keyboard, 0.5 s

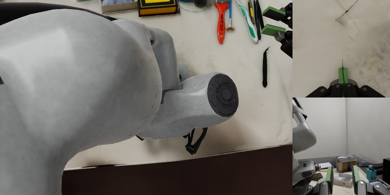R 257 595 421, -95 -28 16, 17 0 99, 35. L 6 826 301, -38 90 22, 54 2 84, 0. Camera 841, 2 92 39, 100 -2 0

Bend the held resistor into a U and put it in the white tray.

R> x1 L> d43 r54 w28 i2 e14 l5 x1
